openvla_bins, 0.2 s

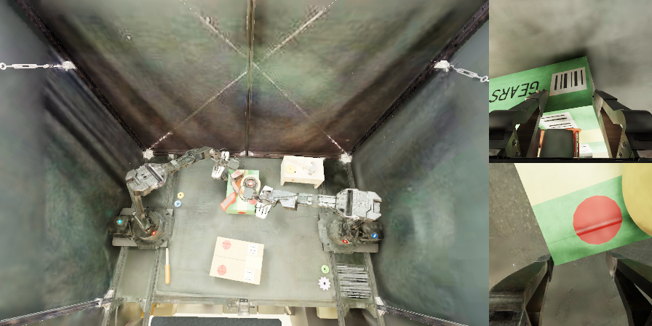R 75 218 1070, -23 37 90, 32 -85 42, 54. L -89 60 1155, 38 53 76, 33 -84 43, 54. Camera 1137, 1 -44 -90

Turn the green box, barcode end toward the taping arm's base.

136 120 132 128 115 103 255 120 138 123 128 116 103 254
